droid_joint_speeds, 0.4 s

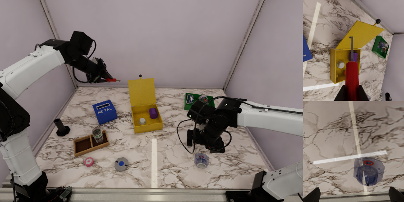R joints 51 80 59 -63 2 61, 166 -212 109, 10 6 -99, -18 -98 -8, 93. L joints -19 106 113 -60 21 -48, 421 197 282, 43 -52 -74, 22 -73 65, 18. Camera -163 4 643, 76 -1 -65, 0 -100 2

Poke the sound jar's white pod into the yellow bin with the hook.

[-0.08, 0.06, -0.05, 0.01, -0.07, 0.00, 0.00, 0.00, 0.00, 0.00, 0.00, 0.00, 0.00, 1.00]
